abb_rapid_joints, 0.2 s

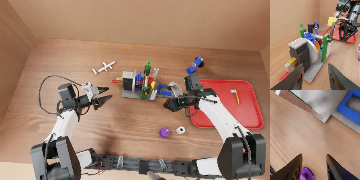R joints 11 94 62 -47 -29 -16, 300 -108 102, 8 51 -85, 52 -75 -40, 39. L joints 20 81 34 3 78 43, 310 195 181, 50 -86 -13, -87 -50 2, 41. Camera 36 57 868, 40 1 -92, 7 -100 2
T_ROB_R: MoveAbsJ [11.3,93.7,61.8,-46.5,-29.2,-16.5], vmax, fine, tool0;
T_ROB_R: g_MoveTo 39.3;
T_ROB_L: MoveAbsJ [20.4,80.8,34.1,2.8,77.8,42.6], vmax, fine, tool0;
T_ROB_L: g_MoveTo 40.6;

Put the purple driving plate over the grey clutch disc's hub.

T_ROB_R: MoveAbsJ [11.6,93.3,64.5,-52.4,-25.6,-5.4], vmax, fine, tool0;
T_ROB_R: g_MoveTo 40.0;
T_ROB_L: g_MoveTo 41.1;
